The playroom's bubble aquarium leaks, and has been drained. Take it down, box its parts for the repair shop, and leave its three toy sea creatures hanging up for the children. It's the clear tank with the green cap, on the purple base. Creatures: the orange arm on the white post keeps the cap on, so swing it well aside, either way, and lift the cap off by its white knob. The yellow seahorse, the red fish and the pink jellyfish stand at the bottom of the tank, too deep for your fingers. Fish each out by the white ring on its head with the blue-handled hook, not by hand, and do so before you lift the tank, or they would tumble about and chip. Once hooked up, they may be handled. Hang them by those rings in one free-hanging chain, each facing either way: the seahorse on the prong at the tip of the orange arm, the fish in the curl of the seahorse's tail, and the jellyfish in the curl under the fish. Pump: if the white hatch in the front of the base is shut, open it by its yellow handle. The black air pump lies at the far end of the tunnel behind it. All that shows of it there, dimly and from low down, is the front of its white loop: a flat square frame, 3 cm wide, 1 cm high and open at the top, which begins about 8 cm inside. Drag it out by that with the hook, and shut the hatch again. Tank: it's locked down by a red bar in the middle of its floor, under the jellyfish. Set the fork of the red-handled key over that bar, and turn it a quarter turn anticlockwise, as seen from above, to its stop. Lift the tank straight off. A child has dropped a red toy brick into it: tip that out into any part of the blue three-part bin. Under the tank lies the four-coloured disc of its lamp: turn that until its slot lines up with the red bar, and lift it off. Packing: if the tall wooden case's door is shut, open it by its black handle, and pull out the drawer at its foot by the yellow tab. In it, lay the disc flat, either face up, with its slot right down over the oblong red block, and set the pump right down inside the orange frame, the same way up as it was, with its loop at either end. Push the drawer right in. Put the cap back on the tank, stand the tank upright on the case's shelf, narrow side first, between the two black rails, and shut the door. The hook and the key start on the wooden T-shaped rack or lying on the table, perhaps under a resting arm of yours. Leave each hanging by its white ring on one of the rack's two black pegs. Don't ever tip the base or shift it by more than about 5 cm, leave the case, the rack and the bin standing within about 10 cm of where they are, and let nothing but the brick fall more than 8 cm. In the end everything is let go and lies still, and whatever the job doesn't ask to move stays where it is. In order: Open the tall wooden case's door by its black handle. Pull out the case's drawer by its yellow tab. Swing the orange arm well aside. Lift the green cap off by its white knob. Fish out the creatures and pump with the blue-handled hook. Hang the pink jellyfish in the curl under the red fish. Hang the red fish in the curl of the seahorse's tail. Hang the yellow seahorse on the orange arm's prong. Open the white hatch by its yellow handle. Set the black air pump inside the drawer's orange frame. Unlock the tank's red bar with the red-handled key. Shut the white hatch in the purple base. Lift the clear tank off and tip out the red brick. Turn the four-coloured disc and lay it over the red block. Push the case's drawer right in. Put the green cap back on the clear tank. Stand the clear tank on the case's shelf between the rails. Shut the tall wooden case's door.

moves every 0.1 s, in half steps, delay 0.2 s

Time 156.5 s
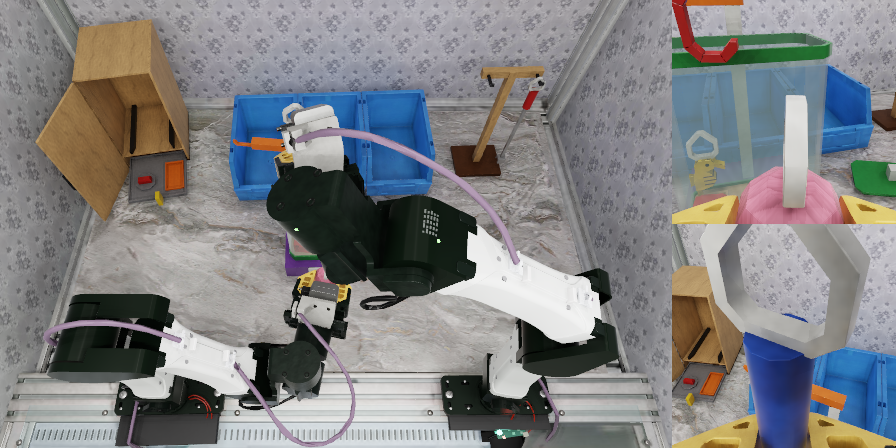C561 R486616341468525591594501533016 L495685329520501598598501480038

R490512497500500496490 L499492502
R493510496 L499492502
R493510496 L499494502
R493510496 L499494502
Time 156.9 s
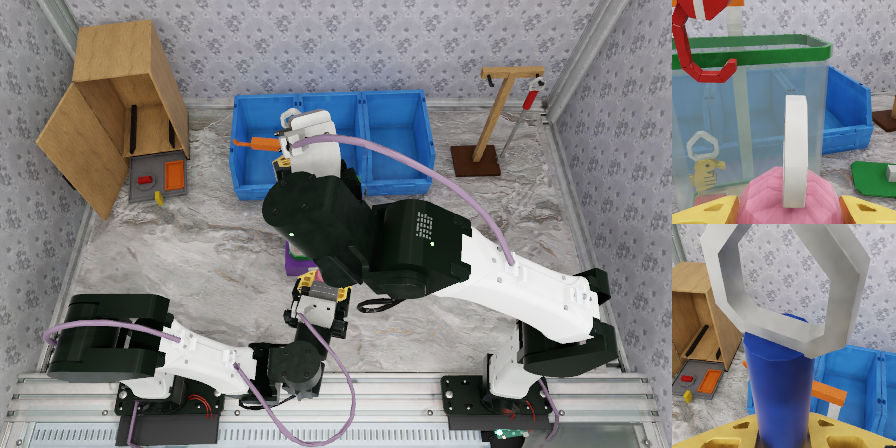C561 R486617341468526591594500533016 L495685329520501598598501480038

R493510496 L499494502
R493510496 L499494502
R493510496 L499494502
R493508496 L499494502
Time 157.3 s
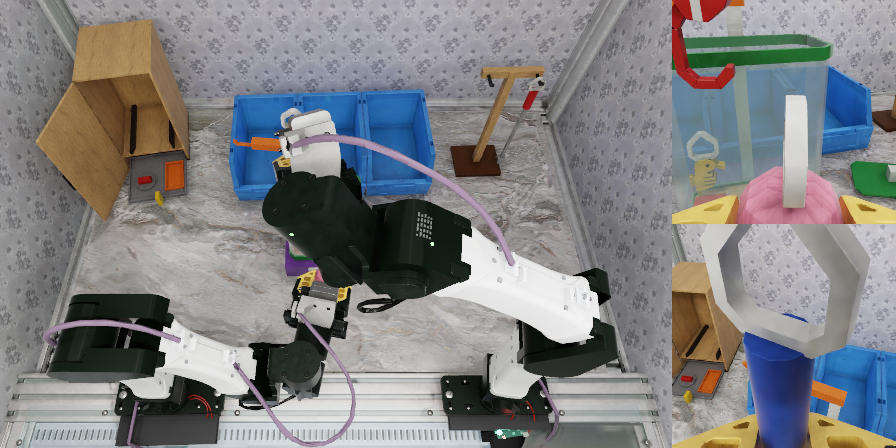C561 R486617341468526591594500533016 L495685329520501598598501480038

R494510499 L500496500
R496510500
R496510500
R496508500
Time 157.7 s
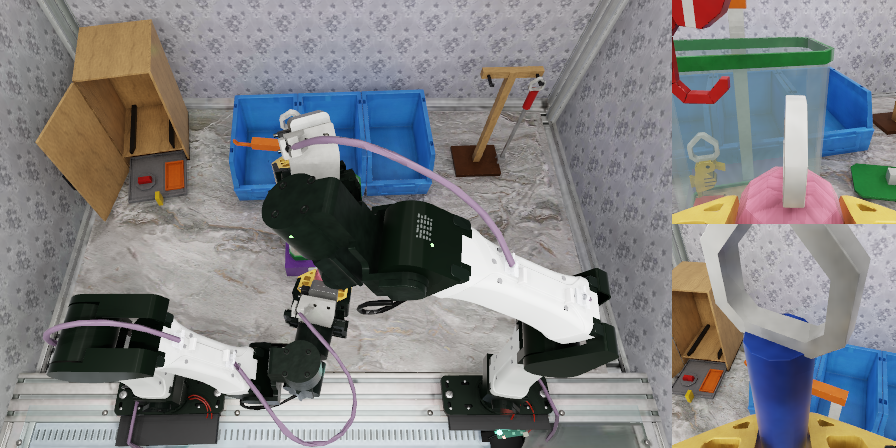C561 R486617340468526591594500533016 L495684329519501598598500481038

R496510500
R496510500
R495510502
R493512501501500494490
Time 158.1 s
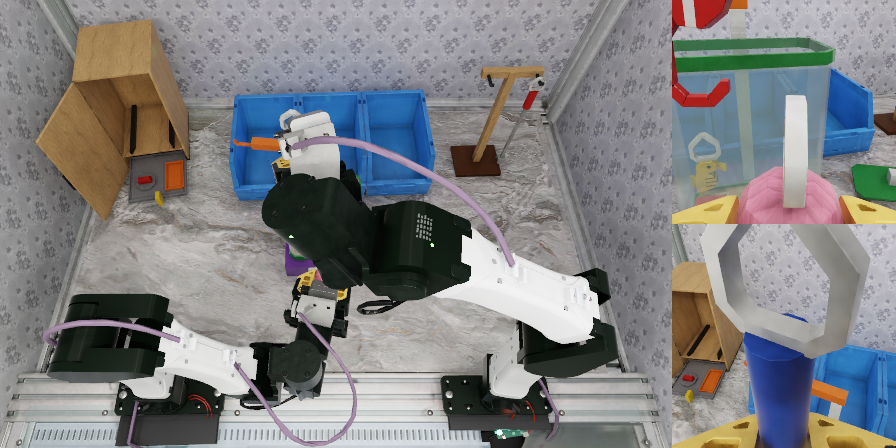C561 R486617340468526591594500533016 L495684329518501598598500482038

R495510502
R496510500
R496510500
R496510500
